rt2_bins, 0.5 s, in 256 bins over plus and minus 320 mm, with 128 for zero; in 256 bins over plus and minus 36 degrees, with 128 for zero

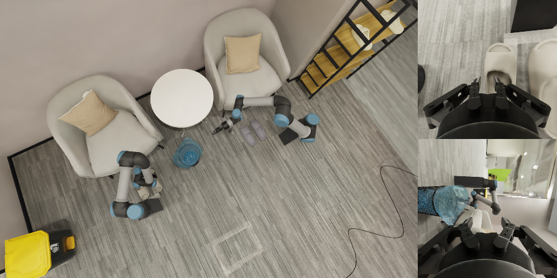R 312 -20 -11, -8 99 -6, -6 5 100, 73. L 269 716 -497, -36 -24 -90, -6 97 -24, 32. Camera -149 265 1869, 22 -11 -97, -46 -89 0

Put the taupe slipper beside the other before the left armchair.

0 128 128 128 128 128 128 38 131 130 137 128 128 128 51
